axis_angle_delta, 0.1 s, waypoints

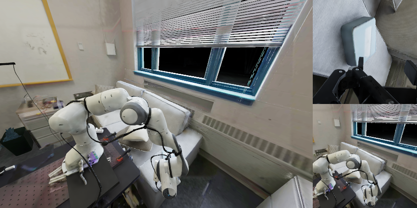R 453 -329 201, 69 52 -50, 40 29 87, 65. Camera -26 -617 996, 65 62 -44, 71 -70 4

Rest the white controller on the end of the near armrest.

position: -0.5 0.4 -0.8; rotation: -0.56 0.75 0.35 2.7; gripper: 6.6
